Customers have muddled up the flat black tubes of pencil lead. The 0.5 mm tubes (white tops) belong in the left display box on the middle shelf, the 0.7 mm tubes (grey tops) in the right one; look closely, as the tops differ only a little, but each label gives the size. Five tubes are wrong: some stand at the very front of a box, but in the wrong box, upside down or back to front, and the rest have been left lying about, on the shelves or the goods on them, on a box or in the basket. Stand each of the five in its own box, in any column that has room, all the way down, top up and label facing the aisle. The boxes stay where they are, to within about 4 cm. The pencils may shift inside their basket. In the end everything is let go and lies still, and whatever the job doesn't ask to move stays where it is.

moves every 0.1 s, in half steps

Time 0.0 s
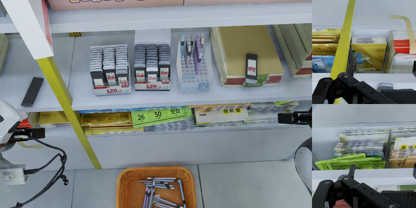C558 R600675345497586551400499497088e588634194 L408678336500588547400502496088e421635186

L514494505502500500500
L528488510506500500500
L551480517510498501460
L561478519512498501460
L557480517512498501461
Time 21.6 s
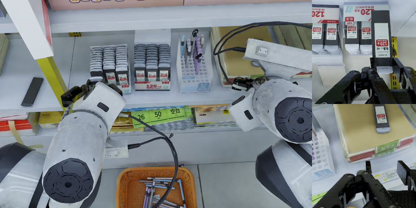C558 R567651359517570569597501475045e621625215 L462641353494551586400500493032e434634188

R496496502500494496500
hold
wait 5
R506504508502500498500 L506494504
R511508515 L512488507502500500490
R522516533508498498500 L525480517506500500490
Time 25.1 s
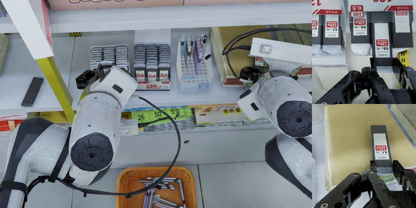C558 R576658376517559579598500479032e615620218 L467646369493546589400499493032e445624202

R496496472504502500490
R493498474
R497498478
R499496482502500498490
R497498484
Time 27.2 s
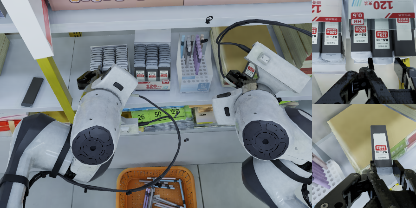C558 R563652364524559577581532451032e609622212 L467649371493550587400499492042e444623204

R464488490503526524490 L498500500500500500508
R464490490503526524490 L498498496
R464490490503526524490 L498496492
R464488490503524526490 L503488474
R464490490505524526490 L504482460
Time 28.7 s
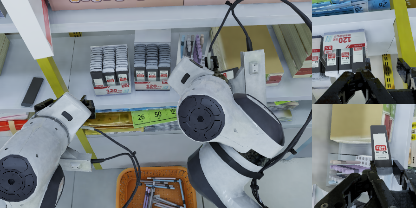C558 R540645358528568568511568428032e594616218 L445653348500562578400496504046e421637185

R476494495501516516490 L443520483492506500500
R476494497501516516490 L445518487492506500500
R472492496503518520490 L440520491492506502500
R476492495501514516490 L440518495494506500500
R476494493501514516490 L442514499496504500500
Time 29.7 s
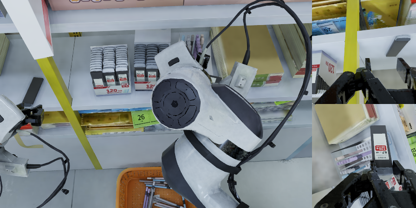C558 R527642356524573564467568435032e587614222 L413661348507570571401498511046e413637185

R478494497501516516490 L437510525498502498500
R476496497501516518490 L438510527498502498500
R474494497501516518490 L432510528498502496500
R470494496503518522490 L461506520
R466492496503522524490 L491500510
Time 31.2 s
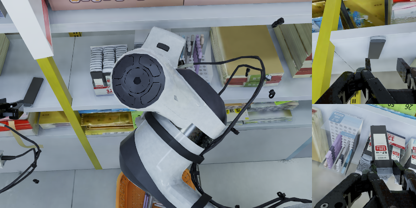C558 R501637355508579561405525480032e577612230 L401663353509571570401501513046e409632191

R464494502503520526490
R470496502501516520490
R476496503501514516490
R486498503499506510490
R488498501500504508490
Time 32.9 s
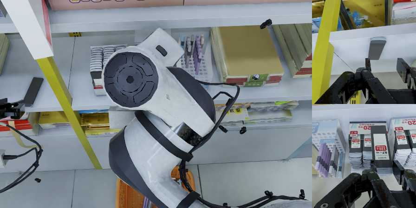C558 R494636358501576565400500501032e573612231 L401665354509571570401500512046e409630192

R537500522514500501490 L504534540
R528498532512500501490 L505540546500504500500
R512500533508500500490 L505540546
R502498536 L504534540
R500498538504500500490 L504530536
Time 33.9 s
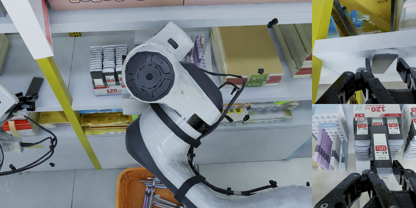C558 R498638370500571570400499501032e572612232 L403678368511570571401500514044e404620208

R500524506 L500502506500500500460
R500522506498502500490 L498500504498500500460
R500522506 L500500504498500500467
R500520504 L500498502498500500468
R500518504498500500490 L500496500500500500468
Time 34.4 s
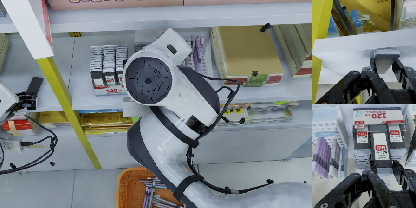C558 R498644371501572569400499502032e572612233 L403678368511570570401500514033e404620208

R500512502 L500486492
R498508502 L501474482
R498504502 L500472472
L500478470
L501486474
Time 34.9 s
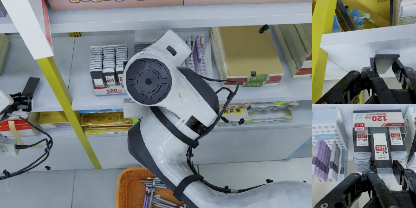C558 R498645371501572569400499502032e572612233 L403673364511570571401501514033e405623202

L503488480
L499490484
L499494488
L501494488
L501494486
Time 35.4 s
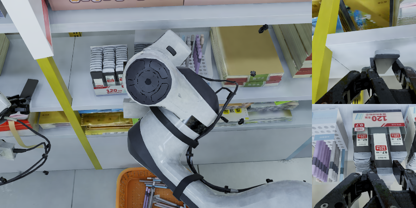C558 R498645371501572569400499502032e572612234 L403670360511570571401501515033e406626198

L501492484
L501494486
L500496492
hold
hold
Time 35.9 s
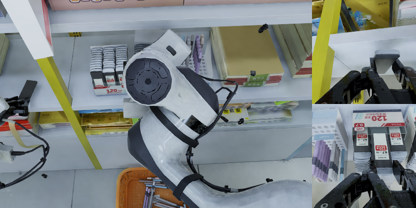C558 R498645371501572569400499502032e572612234 L403669358511570571401501514033e407628196

hold
R500504500 L502498492496498498490
R500510502 L505496486492496496490
R500522502498500500490 L514488473482492491490
R502530502496500500490 L518484463477490487490
R502534504 L524478455473488486490
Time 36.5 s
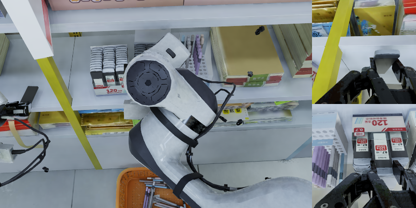C558 R498649372500573568400499502032e572611235 L406668352512578561401510507033e409628195

R500534502496500500490 L525478453473488484490
R500530502 L529480451471488484490
R500520502 L529476453471490482490
R502510500 L531476454471490484490
R502506500 L532476458473492484490
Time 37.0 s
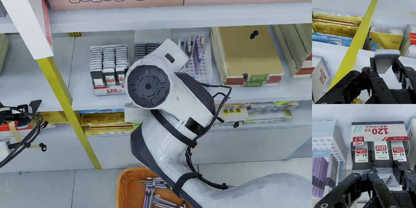C558 R498654372500574567400499501032e572611236 L413662340519589541403524492032e412627195

R502502500498500500514 L536474456473492486490
R502502500498500500514 L539472454471490484490
R502502500498500500514 L541468450471492484490
R502502498498500500508 L543466452471492484490
L526478471482496491490
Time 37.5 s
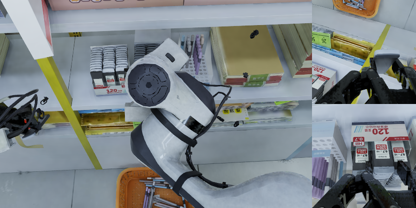C558 R498655372500575566400499501046e572611236 L423655328528594521408532478032e413624198

R500494492 L529478474482498493490
R501488488 L540476464479496489490
R501490488 L534474468480498491490
R501484480 L532470472484498493490
R501474474 L540474464478496491490
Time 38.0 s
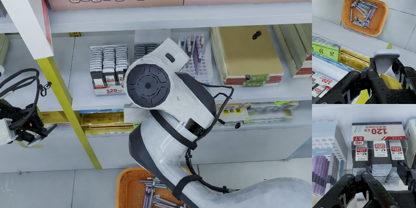C558 R498652369500575566400499501046e572612234 L431650319534594506411534469032e414622202

R502470470 L542470464478496491490
R496482462504496496500 L542466466480498493490
R490494457506494494500 L546468464478498491490
R489494453508494494500 L546466462480498493490
R485498447510492493500 L523480483490500495490
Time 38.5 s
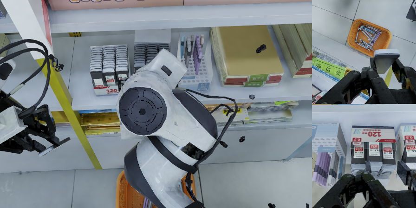C558 R495647359500572570400503497046e574614224 L441643310540591491414534461032e414619205

R479510443513490491500 L506494498
R475514439515488491500
R475512437515488491500
R475508441515488491500
R473508442514488493500
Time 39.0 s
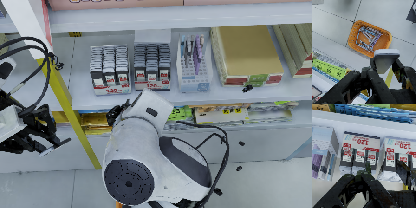C558 R488649343498563578402513487046e577620212 L442642310540591490414534461032e414619206

R471506442516488493500
R471504440516486493500
R471504442514488493500
R469502442514488495500
R465498444516486495500
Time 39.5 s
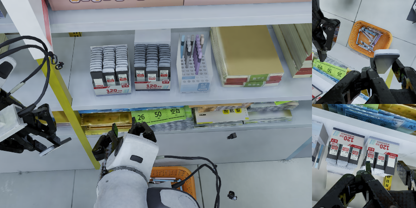C558 R480650327491552585405522477046e580627202 L442642310541591490414534461032e414619206

R465498446516486495500
R465498446516488497500
R461492446516488497500
R463492450514488497500
R461488450514488499500
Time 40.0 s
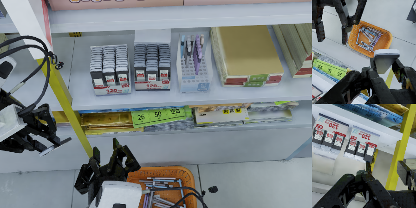C558 R470648313482541589409529469046e582633195 L442642310541591490414534461032e414619206

R455484451516486501500
R453482451518488501500
R454480455518488503500
R450474461518490503500
R454474467516490503500
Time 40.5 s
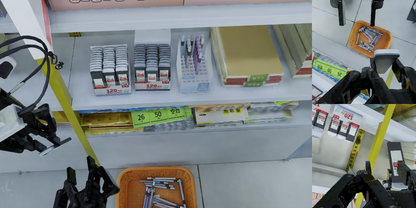C558 R458642301471527592413533463046e581639190 L442642310541591490414534461032e414619206

R469486480510494503500
R477486485508496502500
R477486487508496502500
R473482484508496504500
R478488491506496504500
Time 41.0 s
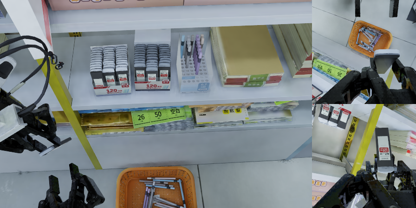C558 R451639296467520592414533462046e578642188 L442642310541591490414534461032e414619206

R484490493506496502500
R488492493
R488494493506500502500
R488492493
R488492495504498502500
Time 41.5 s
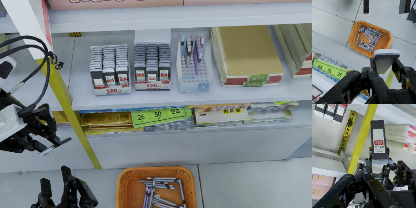C558 R448637295465516592414534461046e576644188 L442642310541591490414534461032e414619206

R488494493
R494498498
hold
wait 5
R498500508
R495502516
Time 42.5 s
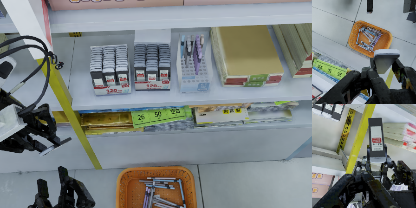C558 R447636295464516592414533461046e575644188 L442642310541591490414534461032e414619206

R488504531502500500500
R484506541
R484508543
R486506535
R489504523
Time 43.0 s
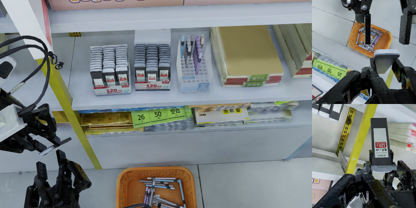C558 R444638304465515592414534462046e568643190 L442642310541591490414534461032e414619206

R491502516
R493502512
R495500510
R498500504500498500460
R498500502500498500460
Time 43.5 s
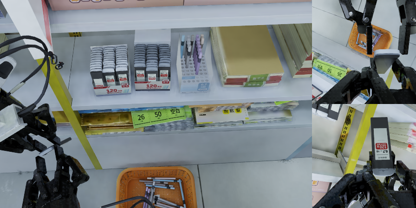C558 R443638307464515592414534461038e566642191 L442642310541591490414534461032e414619206

R500500500500500500460
R500502500500500500467
R500502500500500500468
R500502500500500500468
R500502500500500500468
hold
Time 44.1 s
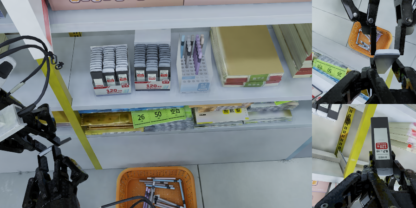C558 R443638307464515592414534461032e566642191 L442642310541591490414534461032e414619206

L502500498500500500514
L500500498500500500514
L500500498500500500514
L498500500500498502507
R500494500 L494492500
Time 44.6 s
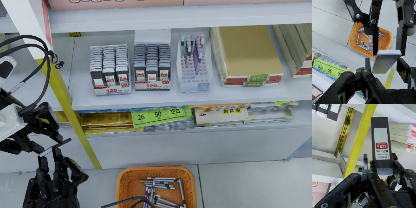C558 R442639307464515592414534461032e566642191 L442642310541591490415534461046e414619206

R500496500 L490484501
R511496511498502500490 L482468503
R523498519494506502490 L475458509
R540498536490510503490 L475462515502494496500
R550502541486512505490 L479474519504490494500
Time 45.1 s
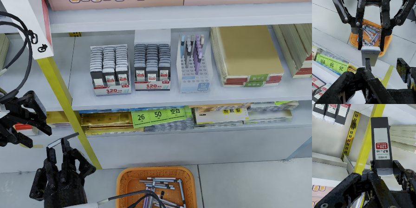C558 R448638312469518593411530465032e567641192 L438634312542591493416536459046e414617209

R548502539486510505490 L485488515504488494500
R546502537484510503490 L487494517504486494500
R550500539484512505490 L487496521506484492500
R550500543484512505490 L485498521509484490500
R550502543486510505490 L487498519509484490500
